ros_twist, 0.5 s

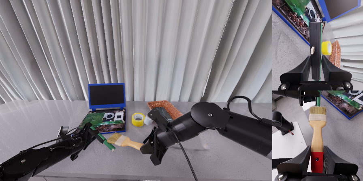R 186 -47 178, 12 68 -73, 86 -44 -27, 27. L 281 191 124, 80 -35 -48, 31 -44 84, 23. Camera 1 -14 472, 93 -1 -37, -2 -100 0

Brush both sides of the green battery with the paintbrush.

right_twist: {linear: {x: 0.022, y: 0.053, z: -0.038}, angular: {x: -0.07, y: 0.10, z: 0.09}}
right_gripper: {position: 0.000}
left_twist: {linear: {x: 0.000, y: 0.000, z: 0.000}, angular: {x: 0.00, y: 0.00, z: 0.00}}
left_gripper: {position: 0.000}
